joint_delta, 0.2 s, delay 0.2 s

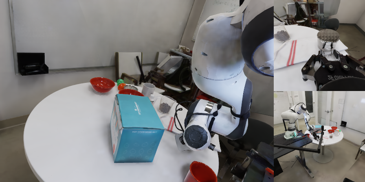R joints 37 72 -39 -125 -86 161 9, 388 -236 21, 12 -83 -54, -99 -14 0, 53. Camera 247 504 504, 57 -70 -42, -69 -69 22

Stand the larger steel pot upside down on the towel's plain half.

R501496500494502500497501
